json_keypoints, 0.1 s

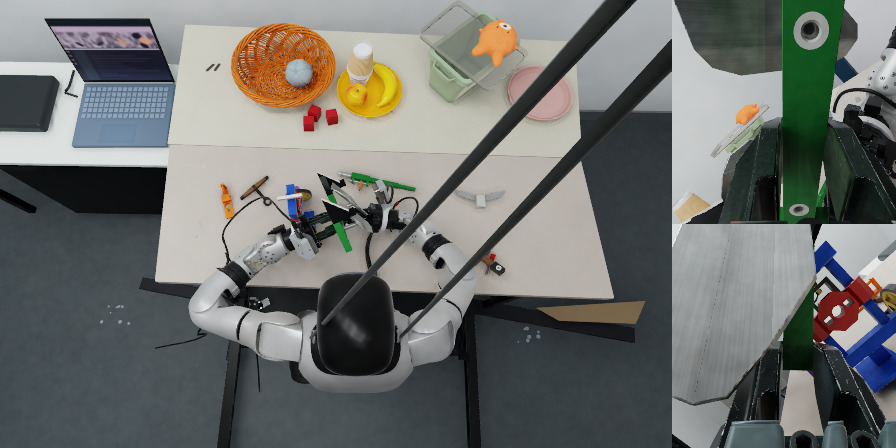R 290 22 110, 2 99 16, 68 11 -72, 16. L 256 27 183, 35 -91 21, -64 -40 -66, 20. Camera -37 39 1046, 31 0 -95, 1 -100 1
{"right": {"points": [288.4, -96.3, 90.5, 277.8, 20.1, 123.2, 302.6, 24.1, 96.9]}, "left": {"points": [214.3, 136.6, 157.6, 243.5, 19.1, 169.5, 269.1, 34.9, 195.9]}}

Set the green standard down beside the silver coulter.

{"right": {"points": [288.5, -96.6, 90.7, 283.7, 20.8, 117.5, 297.4, 22.9, 103.0]}, "left": {"points": [214.7, 135.5, 158.2, 250.0, 21.9, 177.1, 262.6, 29.8, 190.4]}}
